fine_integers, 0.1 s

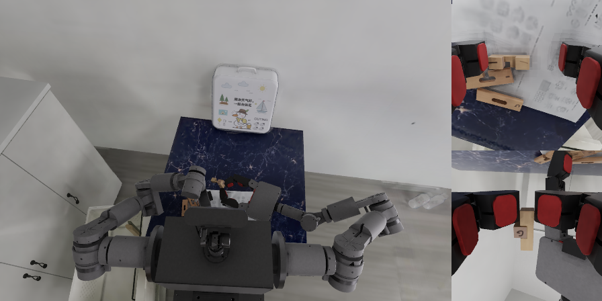R 389 5 132, 40 89 -21, -92 39 -11, 2. L 299 91 29, 2 0 -100, -95 -31 -2, 106. Camera -156 -29 1333, 54 2 -84, 4 -100 1
38902,549,13192,-10803,14891,7423,216,29907,9143,2865,-25282,18415,-219,10600

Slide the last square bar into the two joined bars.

38912,553,13207,-10802,14888,7422,0,30000,9278,2575,-25279,18464,-108,10543
